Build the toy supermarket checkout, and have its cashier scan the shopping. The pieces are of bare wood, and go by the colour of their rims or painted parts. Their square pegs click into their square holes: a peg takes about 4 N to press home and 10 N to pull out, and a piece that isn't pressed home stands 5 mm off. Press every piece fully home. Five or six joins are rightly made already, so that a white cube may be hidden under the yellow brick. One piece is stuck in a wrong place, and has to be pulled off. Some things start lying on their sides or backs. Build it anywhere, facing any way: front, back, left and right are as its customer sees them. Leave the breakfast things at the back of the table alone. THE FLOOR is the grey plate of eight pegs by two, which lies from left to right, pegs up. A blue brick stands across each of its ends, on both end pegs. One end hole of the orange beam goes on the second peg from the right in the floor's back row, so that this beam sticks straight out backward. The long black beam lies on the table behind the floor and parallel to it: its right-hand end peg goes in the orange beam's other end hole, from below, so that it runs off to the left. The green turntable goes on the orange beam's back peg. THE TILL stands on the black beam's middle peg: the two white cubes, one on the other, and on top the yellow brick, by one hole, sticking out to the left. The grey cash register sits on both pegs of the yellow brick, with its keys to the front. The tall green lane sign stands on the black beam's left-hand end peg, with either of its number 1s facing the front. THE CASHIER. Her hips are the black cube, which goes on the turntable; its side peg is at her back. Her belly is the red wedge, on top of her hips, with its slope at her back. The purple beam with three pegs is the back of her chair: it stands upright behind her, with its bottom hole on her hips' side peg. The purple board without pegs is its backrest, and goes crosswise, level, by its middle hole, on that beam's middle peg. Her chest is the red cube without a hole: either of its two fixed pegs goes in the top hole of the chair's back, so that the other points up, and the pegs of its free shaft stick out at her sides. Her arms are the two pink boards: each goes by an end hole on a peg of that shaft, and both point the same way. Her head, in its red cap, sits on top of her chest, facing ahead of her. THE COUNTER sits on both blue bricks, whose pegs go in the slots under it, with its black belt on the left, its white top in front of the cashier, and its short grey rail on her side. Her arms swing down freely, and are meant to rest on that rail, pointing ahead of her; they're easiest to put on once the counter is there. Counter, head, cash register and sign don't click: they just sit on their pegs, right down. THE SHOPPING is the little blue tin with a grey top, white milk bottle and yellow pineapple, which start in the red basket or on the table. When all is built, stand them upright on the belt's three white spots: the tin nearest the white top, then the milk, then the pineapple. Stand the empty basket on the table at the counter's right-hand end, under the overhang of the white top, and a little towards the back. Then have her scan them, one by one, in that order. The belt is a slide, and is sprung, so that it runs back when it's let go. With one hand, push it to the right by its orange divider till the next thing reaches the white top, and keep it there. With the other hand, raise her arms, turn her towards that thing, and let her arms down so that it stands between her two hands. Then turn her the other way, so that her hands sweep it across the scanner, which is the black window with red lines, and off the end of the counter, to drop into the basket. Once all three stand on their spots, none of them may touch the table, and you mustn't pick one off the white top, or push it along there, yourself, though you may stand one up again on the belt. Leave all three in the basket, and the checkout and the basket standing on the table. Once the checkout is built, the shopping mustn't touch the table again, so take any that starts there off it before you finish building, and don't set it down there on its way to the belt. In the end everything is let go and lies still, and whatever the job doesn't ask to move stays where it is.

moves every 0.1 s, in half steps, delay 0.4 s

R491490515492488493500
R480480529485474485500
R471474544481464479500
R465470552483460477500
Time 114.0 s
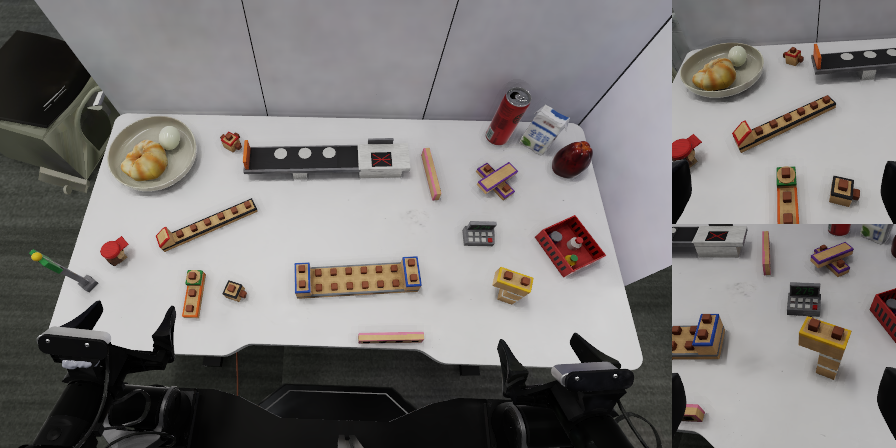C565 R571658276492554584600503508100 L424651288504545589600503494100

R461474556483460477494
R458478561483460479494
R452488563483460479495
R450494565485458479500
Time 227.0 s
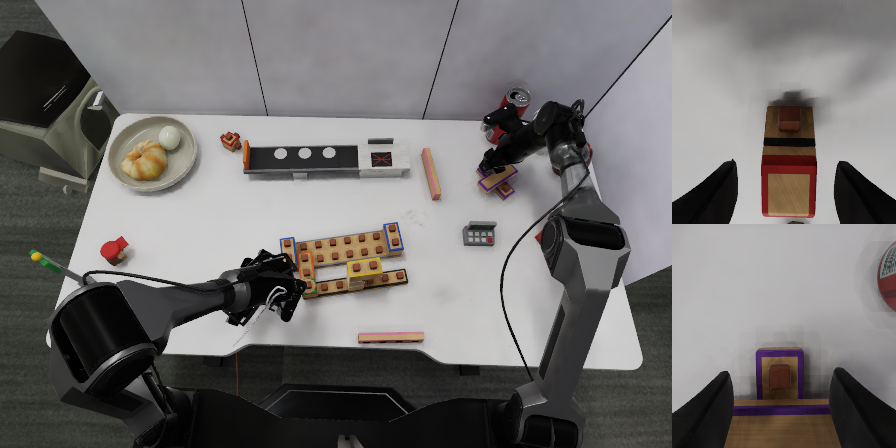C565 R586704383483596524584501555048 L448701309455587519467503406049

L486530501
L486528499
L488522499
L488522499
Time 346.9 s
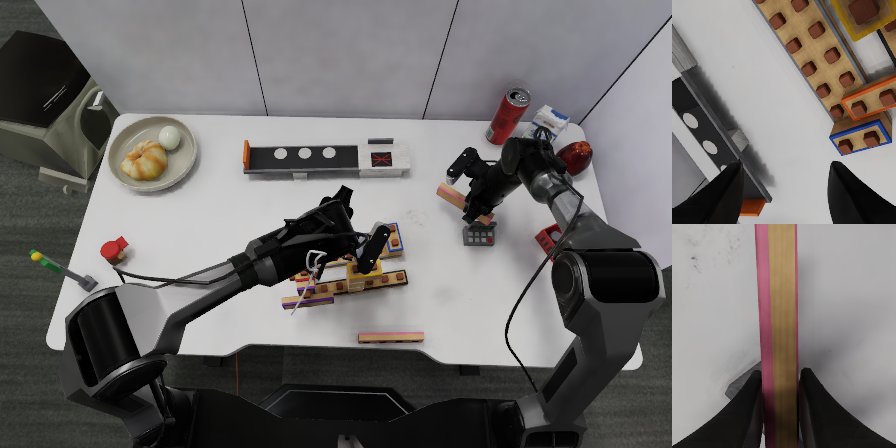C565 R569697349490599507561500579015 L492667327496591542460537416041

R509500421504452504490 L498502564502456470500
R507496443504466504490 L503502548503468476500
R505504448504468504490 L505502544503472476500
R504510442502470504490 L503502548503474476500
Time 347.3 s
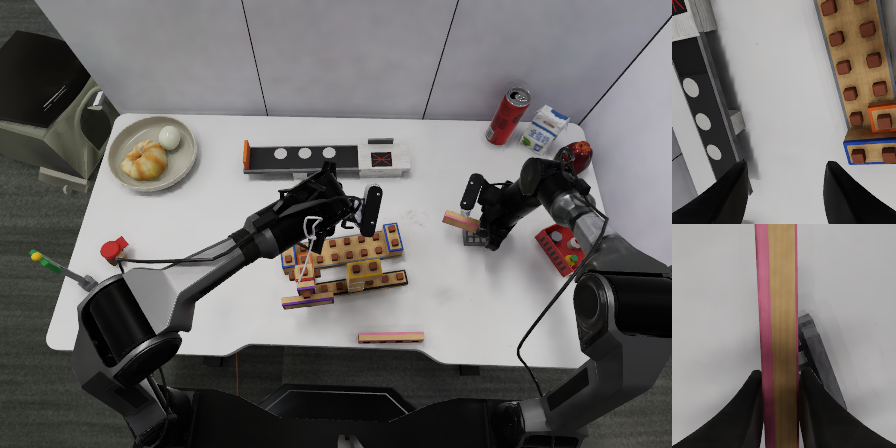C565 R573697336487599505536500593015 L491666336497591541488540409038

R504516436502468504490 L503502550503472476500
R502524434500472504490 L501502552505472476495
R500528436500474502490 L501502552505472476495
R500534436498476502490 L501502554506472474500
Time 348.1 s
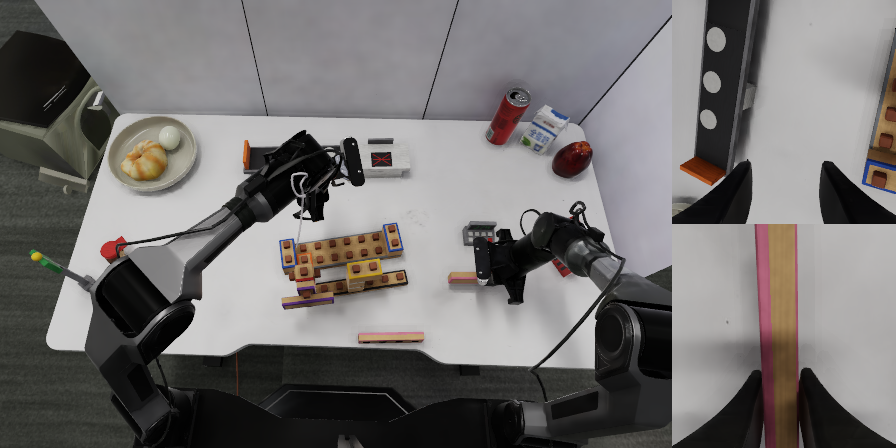C565 R575707313484599499500501600015 L485667349496592539526538411034

R498484500 L483502581510456465500
R498484500 L481504581510456465500
R496484500 L481502583512456465500
R496488498 L479504583514456465500
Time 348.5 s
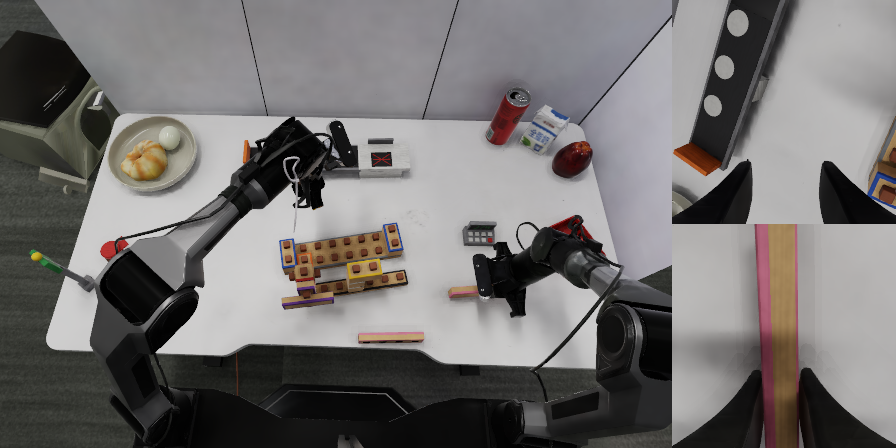C565 R576711309484599498494501600015 L482668355496592538544536417034

R496492498 L475504584514454465500
R498494500 L471506584516454465500
R500496502 L467508584516454467500
R500496504 L463512582516456467500
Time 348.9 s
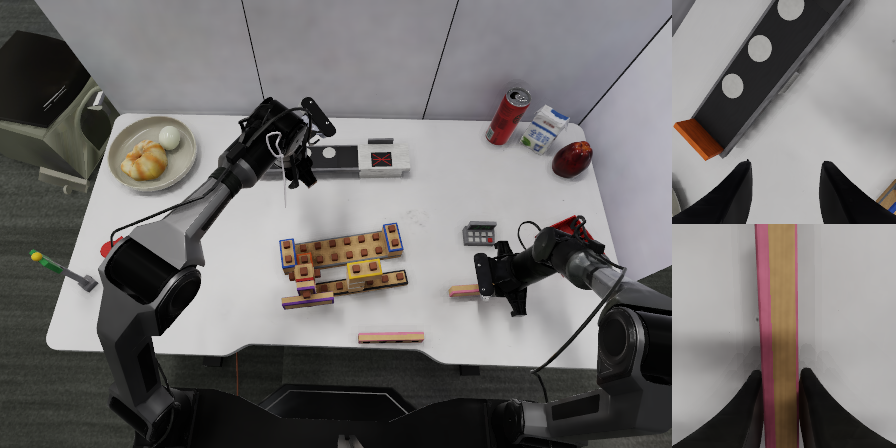C565 R576710310484599500494499600015 L475670364496593537567529432034

R500498504 L459514581514456467500
L455518579514454467500
L453520577514454469500
L450528569514454471500
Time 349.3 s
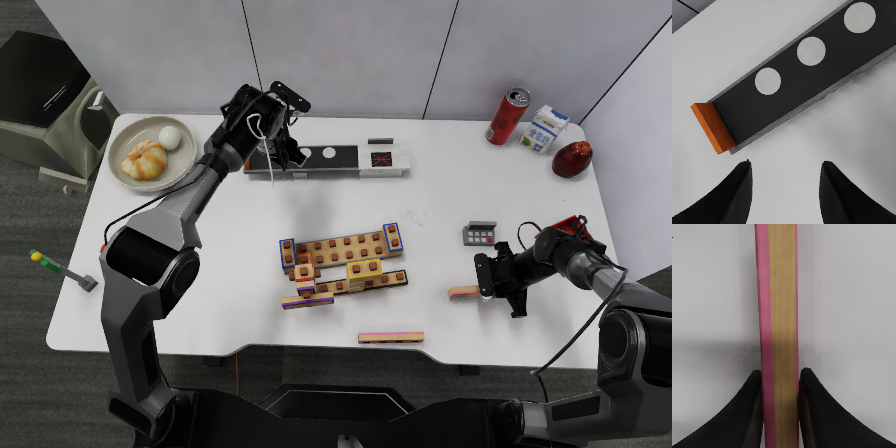C565 R575709309483599498494501600015 L467672373497593537586521453034

L452532563512458473500
L465526554513468477500
L476530540511478483500
L486530531511484487500
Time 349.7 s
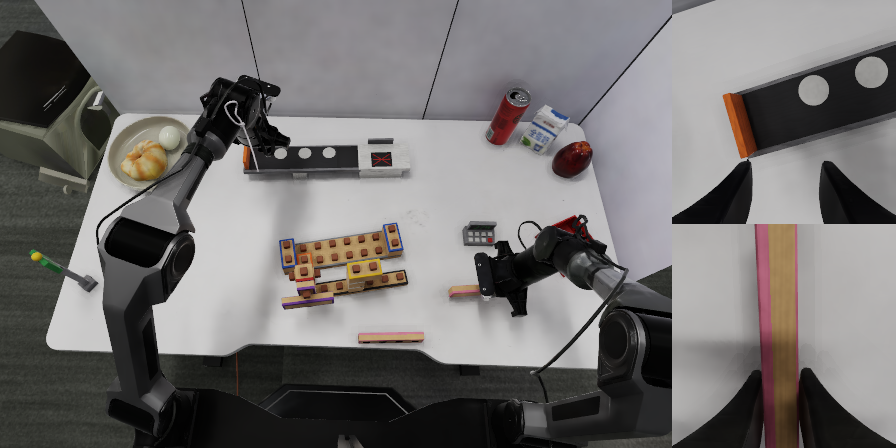C565 R575709309483599499494500600015 L459677380498593536596512474034

L492530527509488487500
L496526526509490489500
L496522526511490489500
L496518528511492491500
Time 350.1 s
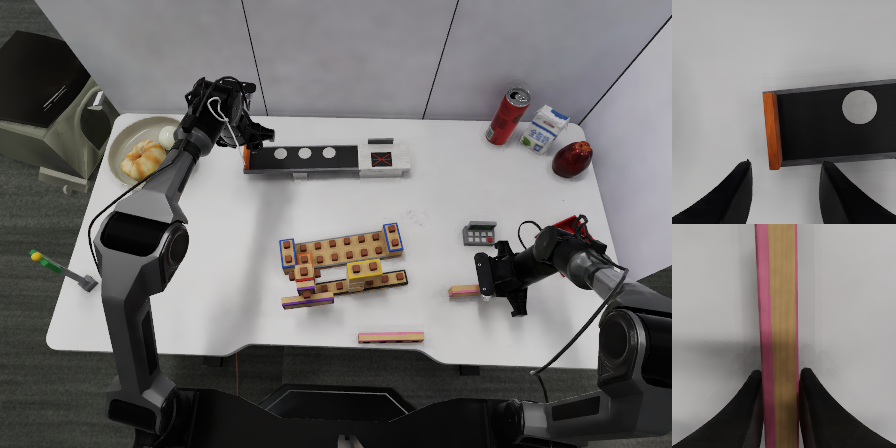C565 R575709309483599499494500600015 L450683384497594534600505495034

L496514528511492491500
L498512528513492491500
L498514528513492491500
L498514528513494491500
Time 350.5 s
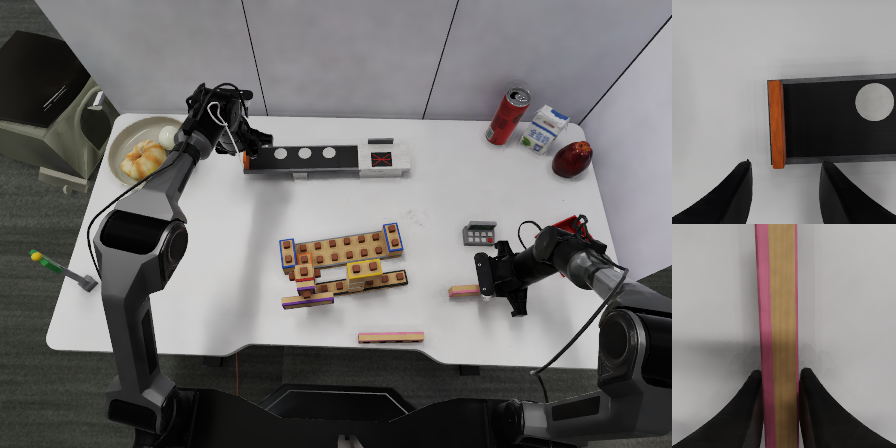C565 R575709309483599499494500600015 L448688383497595531600503499034

L500506530513496491500
L502502530513496491500
L504500532513496491500
L504500532514498493500
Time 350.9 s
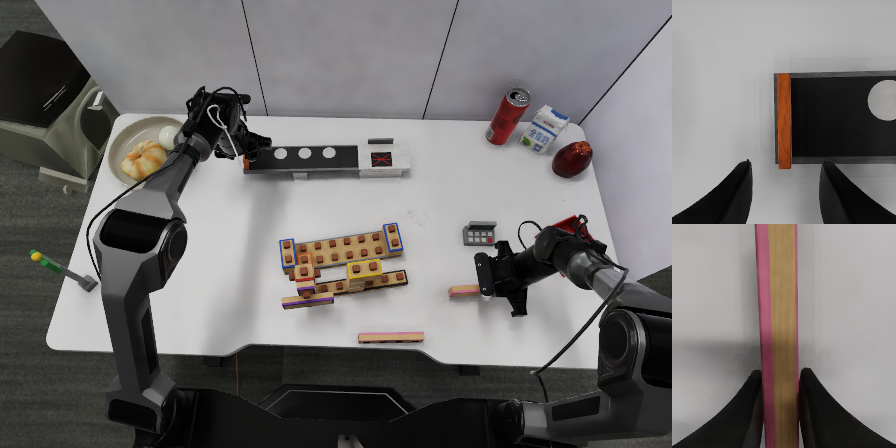C565 R575709309483599499494500600015 L447690382497595530600503501034

L504498532516498493500
L504496532516498493500
L504494528514498493500
L503496520510498495500
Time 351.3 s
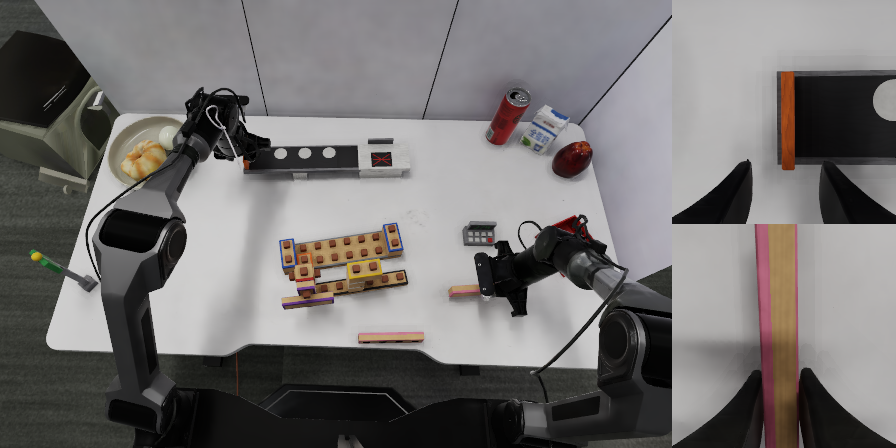C565 R575709309483599499494500600015 L447691382497596529600502502034

L503498512506498498500
L502500508
hold
hold
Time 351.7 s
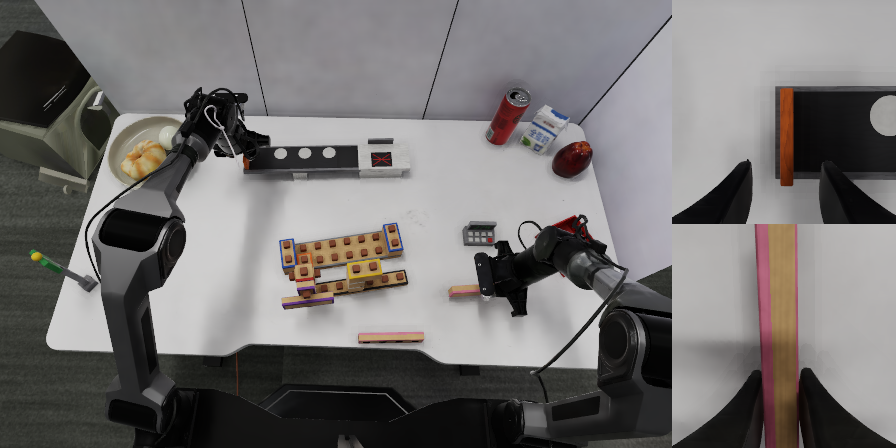C565 R575709309483599499494500600015 L447691384499595532600500503034

hold
hold
hold
R500508500
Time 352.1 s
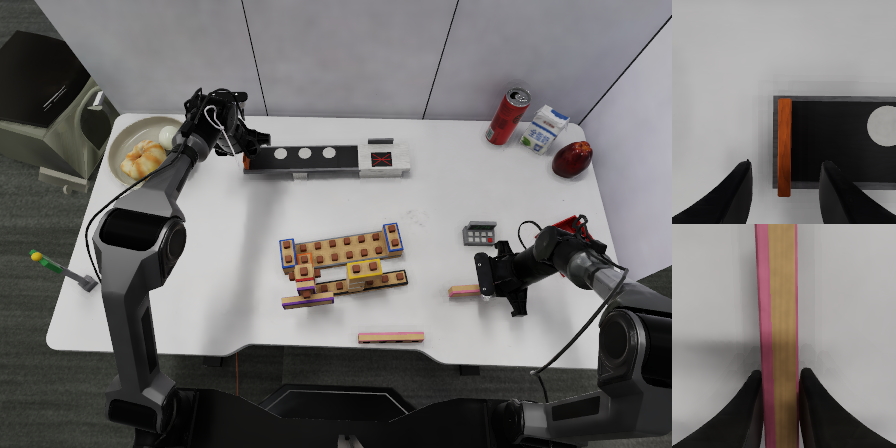C565 R575709309483599499494500600015 L447691386499594535600499504034

R500516500
R500522500500500498490
R500526496
R500524492
R497520488
R497516488
R497512488
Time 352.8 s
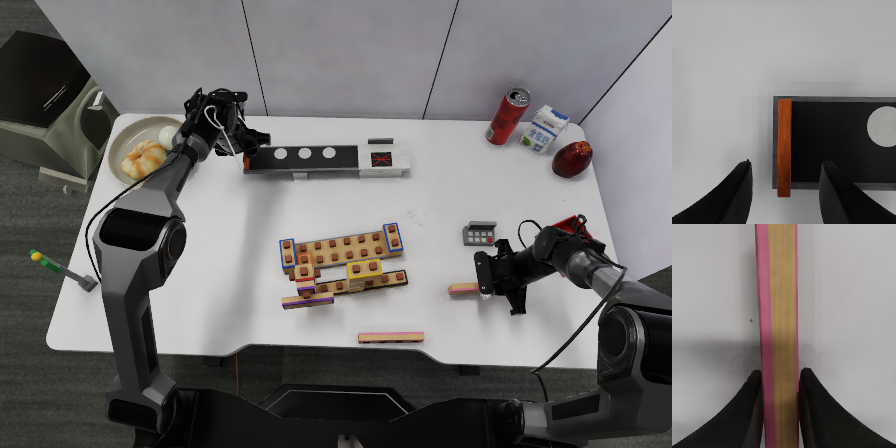C565 R576710311483599501495498600015 L447691386500594535600499504034

R497510488
R495510486
R495510486496498500515
R497508490496498500515
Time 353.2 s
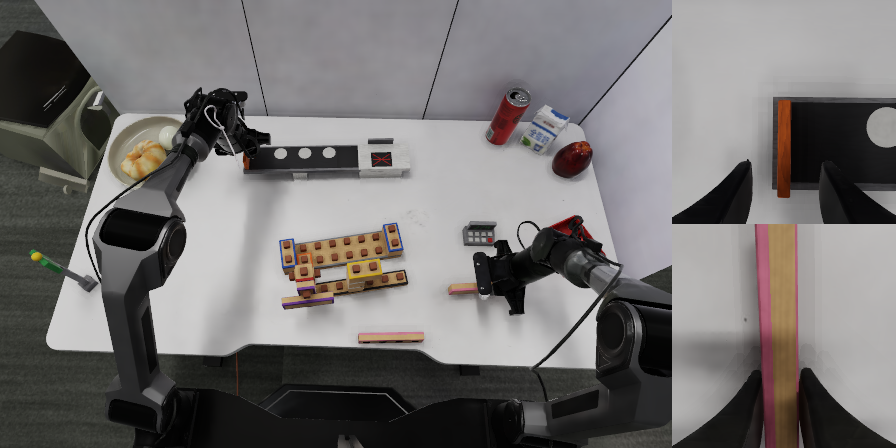C565 R576712311484599501495498600015 L447691386500594535600499504034

R498504494498498500512
R500502498
hold
hold
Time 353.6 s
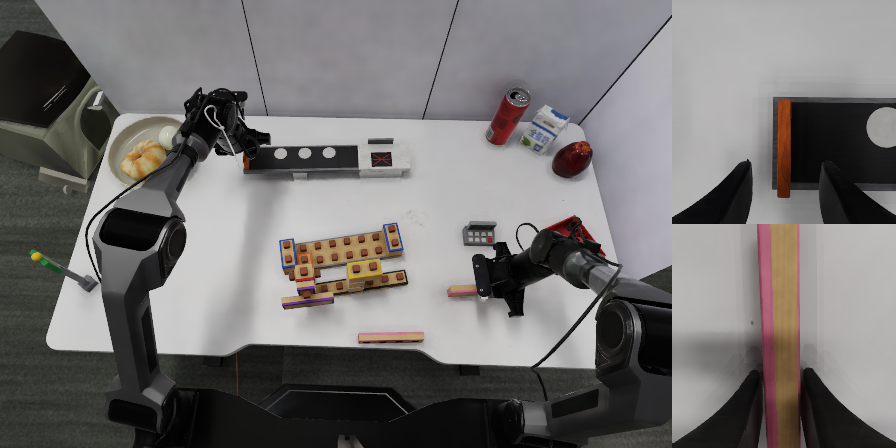C565 R576712310484599500495499600022 L447691386500594535600499504034

hold
R504486500 L500496502502500500500
R508474500500502500500 L500492504
R506474500 L500492504
R508468504 L500494502
R510466507
R512466507
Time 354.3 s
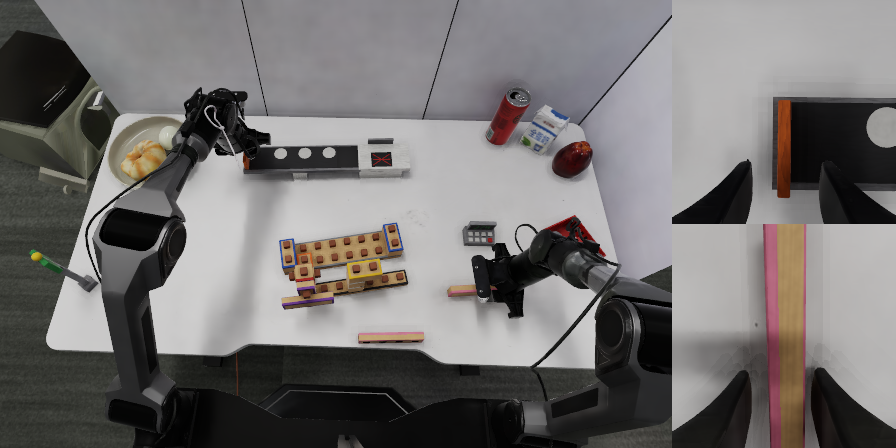C565 R575712309484599499494500600029 L447691386500594535600499504034

R512468505
R512470505
R512470505
R512470505
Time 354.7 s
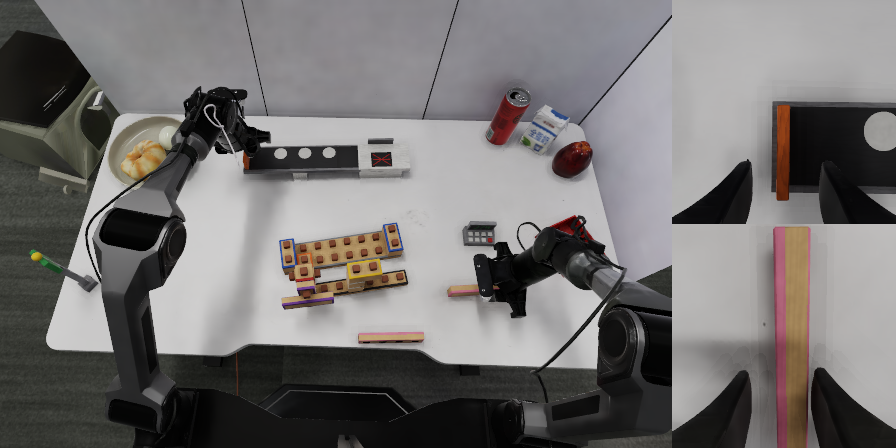C565 R575709309483598498494501600029 L447690387500593536600499504034

R512474505
R512480505
R510484505
R510486507
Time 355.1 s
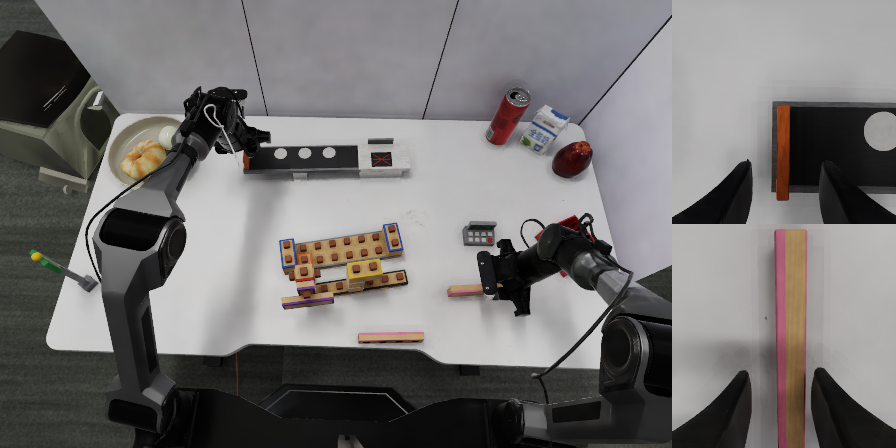C565 R576706309483598498494501600029 L447690387500593536600499504034

R510488507
R510488507
R506490504
R504494502
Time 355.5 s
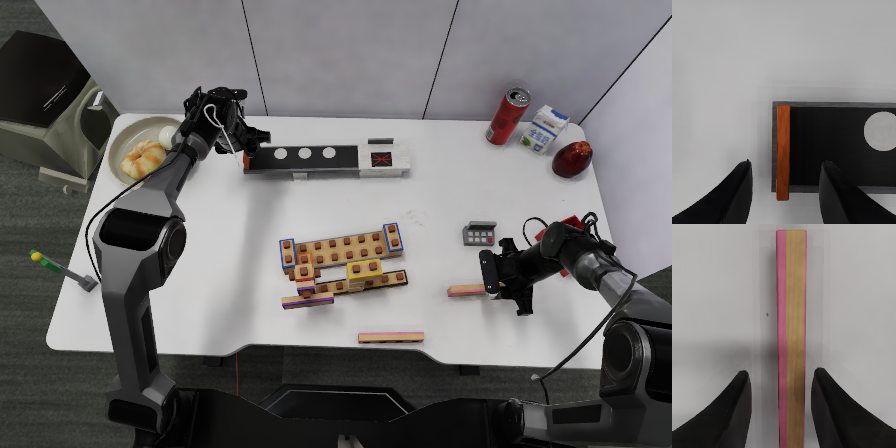C565 R576704309483598498494501600029 L447690387500593536600499504034

hold
hold
hold
hold
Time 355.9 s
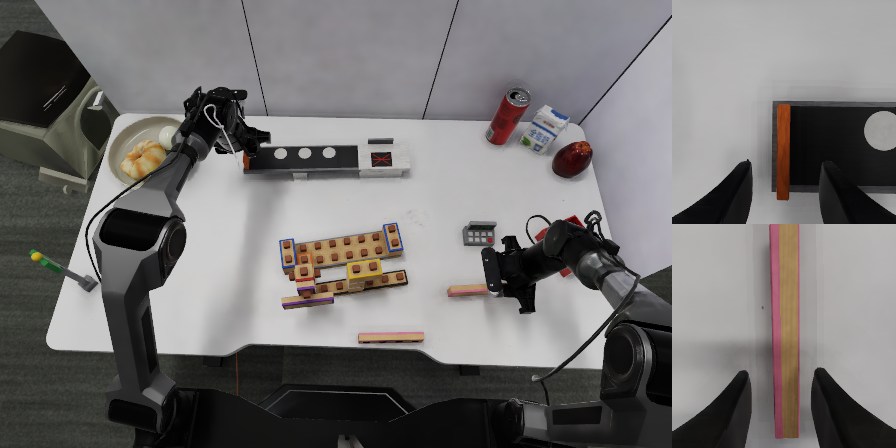C565 R577703310483599499495500600029 L447690387500593536600499504034

L498514506
L499528510500502500500
L499536512
L499532512
L499532512
L501528512
L501528514
